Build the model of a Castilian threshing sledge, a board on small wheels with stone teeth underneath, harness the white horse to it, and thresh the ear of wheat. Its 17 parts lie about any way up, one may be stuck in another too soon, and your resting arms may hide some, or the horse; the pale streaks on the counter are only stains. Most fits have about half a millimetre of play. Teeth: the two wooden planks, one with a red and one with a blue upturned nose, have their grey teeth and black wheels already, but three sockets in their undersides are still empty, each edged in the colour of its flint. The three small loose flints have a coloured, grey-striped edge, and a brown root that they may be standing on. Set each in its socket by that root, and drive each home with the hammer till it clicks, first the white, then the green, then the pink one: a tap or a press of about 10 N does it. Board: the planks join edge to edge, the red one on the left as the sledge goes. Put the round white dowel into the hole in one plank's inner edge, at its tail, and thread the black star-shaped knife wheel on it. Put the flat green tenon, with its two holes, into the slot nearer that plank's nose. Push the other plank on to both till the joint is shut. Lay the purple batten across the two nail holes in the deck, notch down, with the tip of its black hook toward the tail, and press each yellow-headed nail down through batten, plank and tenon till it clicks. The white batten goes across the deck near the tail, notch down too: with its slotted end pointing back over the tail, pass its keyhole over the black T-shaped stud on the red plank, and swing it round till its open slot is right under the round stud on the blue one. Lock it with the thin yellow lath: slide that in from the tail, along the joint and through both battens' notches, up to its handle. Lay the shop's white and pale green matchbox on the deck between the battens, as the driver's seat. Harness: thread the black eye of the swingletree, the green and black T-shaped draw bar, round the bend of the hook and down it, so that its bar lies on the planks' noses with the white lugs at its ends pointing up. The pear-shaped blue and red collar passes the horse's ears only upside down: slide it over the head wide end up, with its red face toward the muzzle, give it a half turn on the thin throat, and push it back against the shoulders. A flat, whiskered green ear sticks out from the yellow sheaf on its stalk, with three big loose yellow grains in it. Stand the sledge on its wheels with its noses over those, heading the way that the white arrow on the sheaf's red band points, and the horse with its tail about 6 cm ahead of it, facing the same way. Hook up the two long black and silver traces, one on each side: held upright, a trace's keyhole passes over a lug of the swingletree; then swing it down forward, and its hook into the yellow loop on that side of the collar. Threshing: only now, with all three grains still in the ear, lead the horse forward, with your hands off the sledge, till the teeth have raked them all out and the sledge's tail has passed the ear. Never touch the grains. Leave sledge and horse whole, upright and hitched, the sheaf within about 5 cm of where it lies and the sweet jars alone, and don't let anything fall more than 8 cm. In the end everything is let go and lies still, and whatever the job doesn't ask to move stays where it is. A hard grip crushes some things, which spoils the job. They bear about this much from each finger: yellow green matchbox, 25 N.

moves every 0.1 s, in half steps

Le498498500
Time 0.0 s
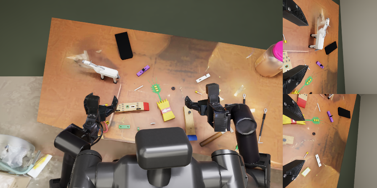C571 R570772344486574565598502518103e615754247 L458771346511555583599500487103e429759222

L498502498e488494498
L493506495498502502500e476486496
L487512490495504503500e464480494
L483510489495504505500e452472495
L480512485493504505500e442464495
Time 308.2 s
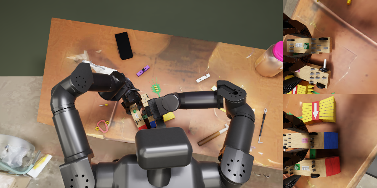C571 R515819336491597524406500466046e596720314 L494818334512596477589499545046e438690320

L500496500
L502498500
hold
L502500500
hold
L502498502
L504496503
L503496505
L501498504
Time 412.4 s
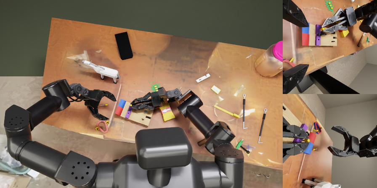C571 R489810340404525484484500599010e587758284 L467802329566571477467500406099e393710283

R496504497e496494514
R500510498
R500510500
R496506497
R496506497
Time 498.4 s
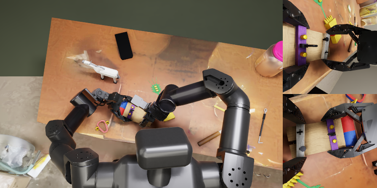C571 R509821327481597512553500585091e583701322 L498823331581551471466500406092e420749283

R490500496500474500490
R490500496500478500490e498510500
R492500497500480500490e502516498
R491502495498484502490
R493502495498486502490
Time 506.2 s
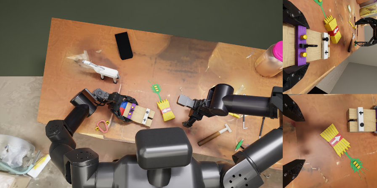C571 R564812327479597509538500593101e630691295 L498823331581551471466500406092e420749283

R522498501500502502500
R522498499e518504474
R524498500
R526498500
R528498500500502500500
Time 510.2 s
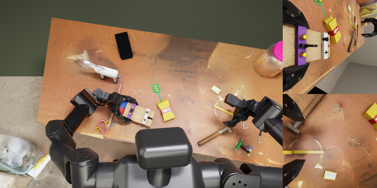C571 R620812327477597511544500590101e646702251 L498823331581551471466500406092e420749283

R528500500500502500500
R528500500
R524500502
R524500500
R526500500500502500500
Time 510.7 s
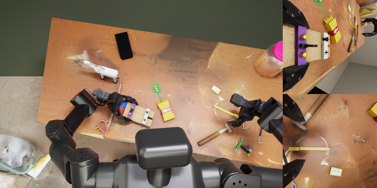C571 R627812327478597511545500589101e646702249 L498823331581551471466500406092e420749283

R528500500
R528500500
R528500500
R526500500500502502500
R524500500
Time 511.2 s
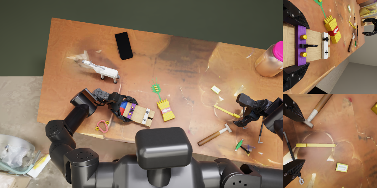C571 R633812327478597511546500589101e646703249 L498823331581551471466500406092e420749283

R514500498
R510500498
R514500500
R516500500
R514500500
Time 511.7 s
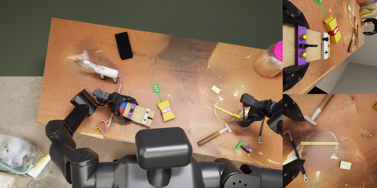C571 R637812327477597512547500588101e646703248 L498823331581551471466500406092e420749283

R512500500
R512500500
R510500500
R508500499500500500500
R506502499
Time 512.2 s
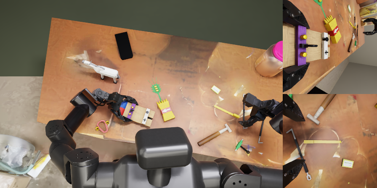C571 R640812327477597512547500588101e646703248 L498823331581551471466500406092e420749283

R506502501
R506500499
R506498501
R506500501
R506500501
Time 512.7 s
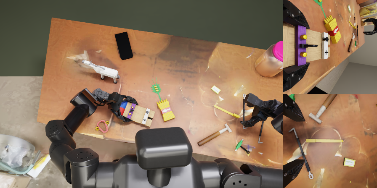C571 R643812327477597512547500588101e646702249 L498823331581551471466500406092e420749283

R504500501
R504500501
R506500499
R506500499
R504500501
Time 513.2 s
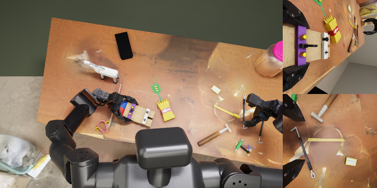C571 R645812327477597512547500588101e646702249 L498823331581551471466500406092e420749283

hold
hold
hold
hold
hold
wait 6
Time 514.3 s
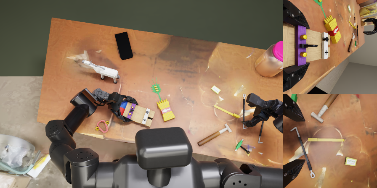C571 R645812327477597512547500588101e646702250 L498823331581551471466500406092e420749283

R496510501500502500460
R491520503500502500460
R492524499500500500460
R494522499500500500460
R498516498498500500474
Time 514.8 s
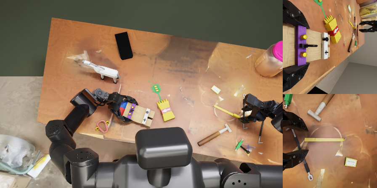C571 R643817328477596512548500588049e646701254 L498823331581551471466500406092e420749283

R498514498498498500484
R496514499500500498494
R496516499
R492514499
R496512499
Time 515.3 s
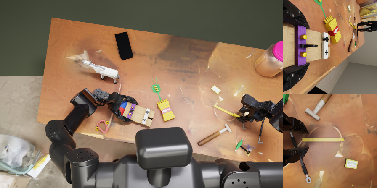C571 R641820329477597513548500588038e646699258 L498823331581551471466500406092e420749283

R498512498
R498512500
R498510500
R498508498
R500508498
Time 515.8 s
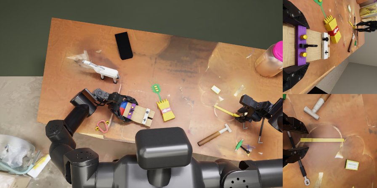C571 R641822329477597512548500588038e645698261 L498823331581551471466500406092e420749283

R500510498
R500510498
R500510498
R500506498
R500506498
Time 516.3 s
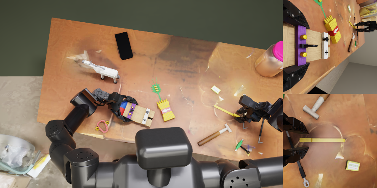C571 R641824329477597512548500588038e645698264 L498823331581551471466500406092e420749283

R500506500
R500508500
R500508500
R500510498
R500506498
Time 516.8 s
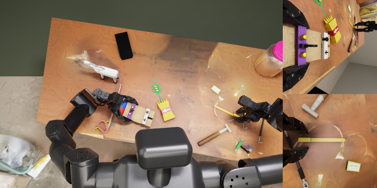C571 R640825329477597513548500588038e644698266 L498823331581551471466500406092e420749283

R503504496500500500462
R502502498500500500462
R502502498500500500473
R500500500500500500490
R500500500500500500489
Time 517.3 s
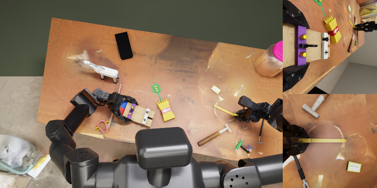C571 R641826329477597512547500588012e644699265 L498823331581551471466500406092e420749283

R500500500500500500489
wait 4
R500468502
R500438502
R498420516506502503490
R494416523508502503490
R495446521508502501490
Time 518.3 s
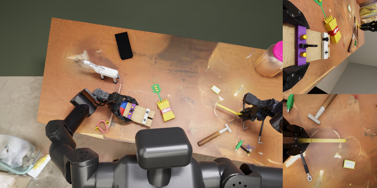C571 R641812328477597511547501588012e646702250 L498823331581551471466500406092e420749283

R495478517506502501490
R499496504
hold
hold
R497498508e499498504
R486492524506502501490e500492512
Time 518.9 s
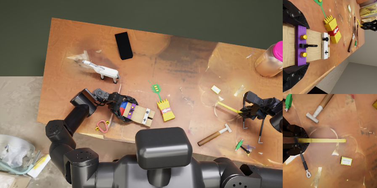C571 R640810330477596513548499588012e646702250 L498823331581551471466500406092e420749283

R466486547510502500490e500484524
R446484560510502498490e500478536
R423484567512502500490e499476548
R402488568512502502490e495476558
R380498554510500502490e492480567
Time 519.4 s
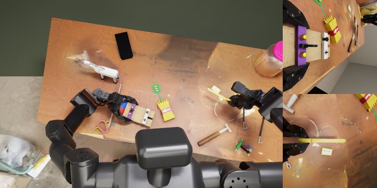C571 R622806347478594526552489585012e645698261 L498823331581551471466500406092e420749283

R361506537506498501490e484484574
R344516514e479492580
R332526486496494499490e473502583
R327532453492492501490e467510582
R331532427490488500490e464518577
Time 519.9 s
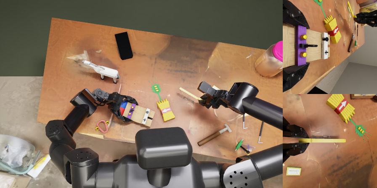C571 R583811346477594525551490585012e639697280 L498823331581551471466500406092e420749283

R345528405486484498490e460526573
R357522391486482498490e458532564
R376514390486482498490e459534556
R398508391486482498490e460534546
R419502408490482498490e466530535
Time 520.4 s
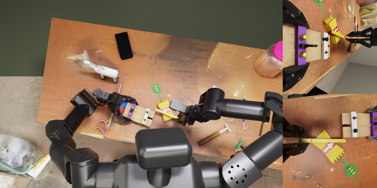C571 R554815323478597512540498591012e630703294 L498823331581551471466500406092e420749283

R442500428494486499490e476524525
R466498456496492499490e486514514
R485498479e495506505
R494500497
R498500498
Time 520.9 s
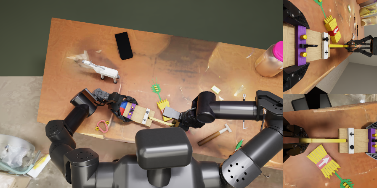C571 R546815313478597507534501594012e626706298 L498823331581551471466500406092e420749283

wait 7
R500504502
R498506502
R498506502
R496506501
R497508504
R497508504
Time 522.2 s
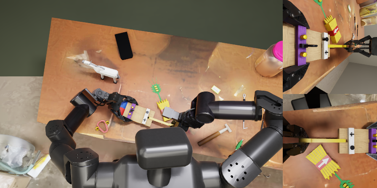C571 R546816313478597507534501594012e626707298 L498823331581551471466500406092e420749283

R496504501
R494504501
R493504503
R495502503
R495502503
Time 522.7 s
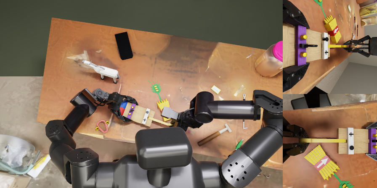C571 R545817313478597507534501594012e625708299 L498823331581551471466500406092e420749283

R493502503
R493502503
R493502503
R493502503
R493502503
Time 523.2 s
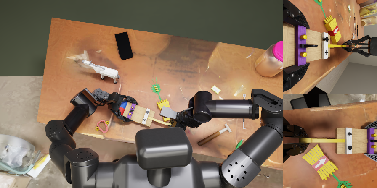C571 R543817314478597507534501594012e624708300 L498823331581551471466500406092e420749283

R493502503502500502490
R493504503
R494504501
R494502501
R493502503
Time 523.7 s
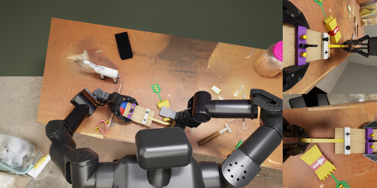C571 R542817314477597508534500594012e623709301 L498823331581551471466500406092e420749283

R493502503
R491504503500502502490
R491504503
R493502503
R493502503
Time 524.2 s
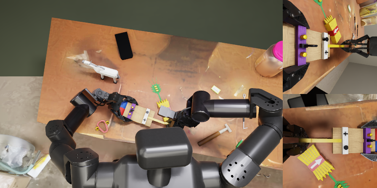C571 R540817315476597508535500594012e622709302 L498823331581551471466500406092e420749283

R493502503
R491502503
R491502503
R493502503
R493502503
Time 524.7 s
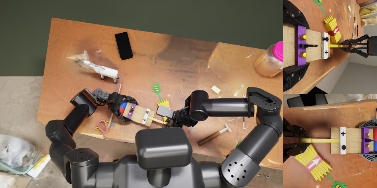C571 R538817316476597508535500594012e621710303 L498823331581551471466500406092e420749283

R493502503
R491500503
R494500501
R493502503
R493502503
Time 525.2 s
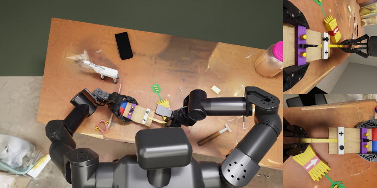C571 R537817316476597508535500594012e619710304 L498823331581551471466500406092e420749283

R493502503
R493502503
R493502503
R493502503
R493502503
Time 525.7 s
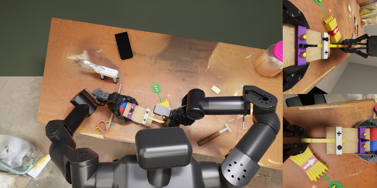C571 R535817317476597508535500594012e618711305 L498823331581551471466500406092e420749283

R494502501
R494502501
R493502503
R493502503
R493502503
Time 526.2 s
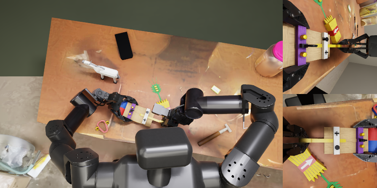C571 R533817318476597508535500594012e616711306 L498823331581551471466500406092e420749283

R494502501
R494502501
R494500501
R493500503
R493502503
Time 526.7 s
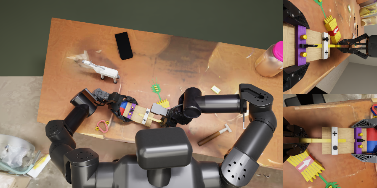C571 R531817318476597508535500594012e614711307 L498823331581551471466500406092e420749283

R493502503
R493502503
R493502503
R493502503
R493502503
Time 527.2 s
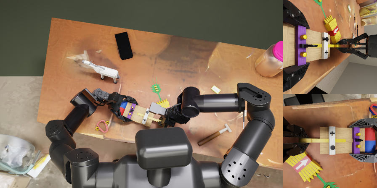C571 R529817319476597508535500594012e613712308 L498823331581551471466500406092e420749283

R494502501
R494502501
R494502501
R493502503
R493502503
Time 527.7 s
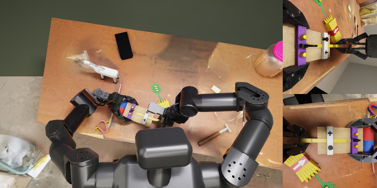C571 R528817320476597508535500594012e611712309 L498823331581551471466500406092e420749283

R493502503
R494502501
R494502501
R494502501
R493502503
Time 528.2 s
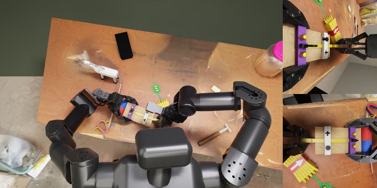C571 R526818320476597508535500594012e610712310 L498823331581551471466500406092e420749283

R493502503
R494502501
R494502501
R494502501
R494502501
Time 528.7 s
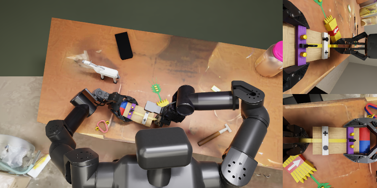C571 R524818321476597508535500594012e608713311 L498823331581551471466500406092e420749283

R493500503
R493500503
R493502503
R493502503
R493502503
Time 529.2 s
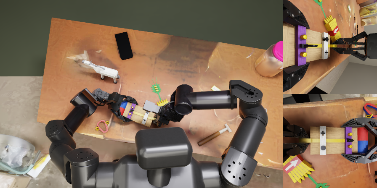C571 R522818322476597508535500594012e606713312 L498823331581551471466500406092e420749283

R494502501
R493502503
R493502503
R495502503
R496502501
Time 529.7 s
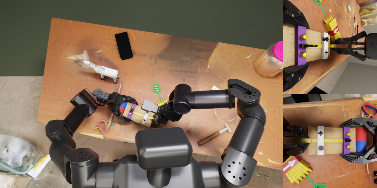C571 R521818322476597508535500594012e605713313 L498823331581551471466500406092e420749283

R493502503
R493502503
R493502503
R493502503
R493502503
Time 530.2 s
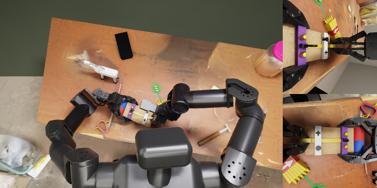C571 R519818323476597508535501594012e603713314 L498823331581551471466500406092e420749283

R493502503
R493502503
R495502503
R496502501
R493502503
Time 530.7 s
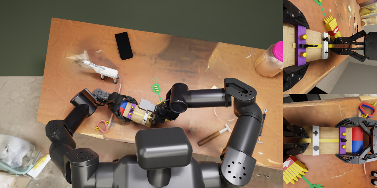C571 R517818324476597508535501594012e602714314 L498823331581551471466500406092e420749283

R496502501
R496502501
R495500503
R496500501
R493502503
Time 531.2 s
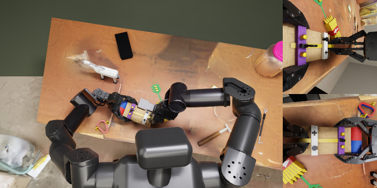C571 R516818324476597508535501594012e600714315 L497823331581551471466500406092e420749283

R491502503
R500500500
R500500500
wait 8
R500500502500500500514
R500500502500500500509
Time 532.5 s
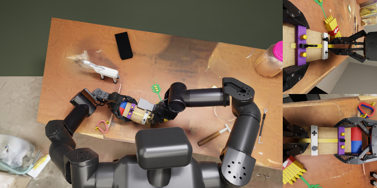C571 R516818324476597508535501594016e600714315 L498823331581551471466500406092e420749283

R500500502500500500507
hold
hold
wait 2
R504478499
R507456497
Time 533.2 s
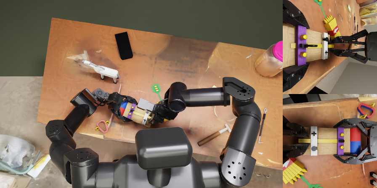C571 R516817323477597508534501594019e600713315 L498823331581550471466500406092e420749283

R504452501502500500516
R501458504502500500516
R502476502500500500512
R501490504
hold
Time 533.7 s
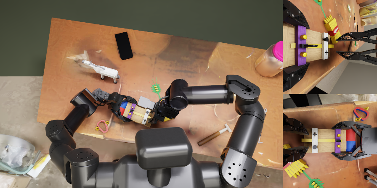C571 R516809324476597508534500594035e602709315 L498823331581550471466500406092e420749283

hold
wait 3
L500500500500500500514
L500500500500500500508
L500500500500500500506
hold
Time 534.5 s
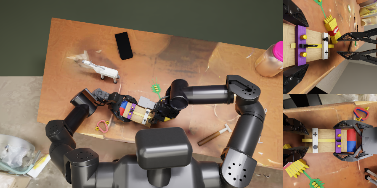C571 R516809324477597508534500594035e602709315 L498823331581550471466500406099e420749283

hold
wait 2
L493482503
L487464506
L489438504
L495418503
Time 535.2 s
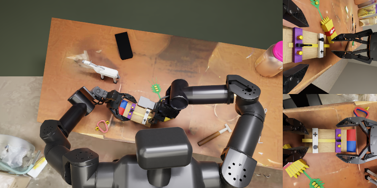C571 R516809324477597508535500594035e602709315 L497814331581550470466499406099e414746282

L497444504
L495482503
hold
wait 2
R503500509500508502500e507502497
R509500536497530508500e522508487
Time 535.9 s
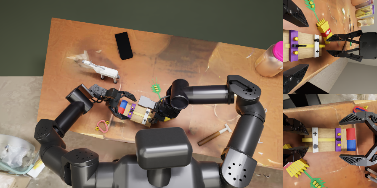C571 R517808325476597509539501592035e604709314 L496809332581550471466500406099e411743281

R526502577494558513500e542514474
R563506617492586513500e561518459
R615512645492608511500e573520447
R676520657491622507500e579518435
R741528643490630500500e578512427
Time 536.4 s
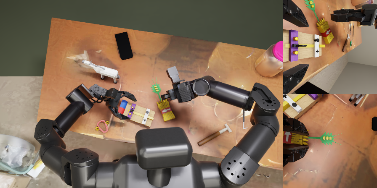C571 R544809358481595523596512526035e619712302 L496809332581550471466500406099e411743281

R785532609489632494500e574506425
R801530559487622490500e564500425
R779522513488604488500e553496433
R723514486490580488500e539494447
R635508480493548493500e521496469
